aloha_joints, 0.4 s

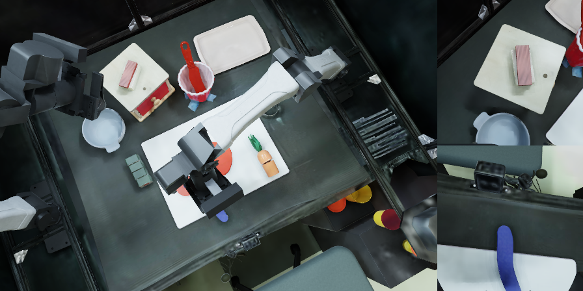R joints 3 139 129 -69 -35 -83, -153 36 74, -59 5 -80, -9 99 12, 43. L joints 33 80 79 -57 -8 -12, 157 185 211, 37 -41 -83, -75 -67 0, 74. Camera -194 26 852, 18 -10 -98, -47 -88 0
[0.570, 1.389, 1.375, -0.987, -0.140, -0.207, 1.00, 0.060, 2.434, 2.258, -1.207, -0.611, -1.456, 0.59]

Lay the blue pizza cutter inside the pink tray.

[0.570, 1.389, 1.375, -0.987, -0.140, -0.207, 1.00, 0.121, 2.456, 2.140, -1.020, -0.596, -1.371, 0.54]
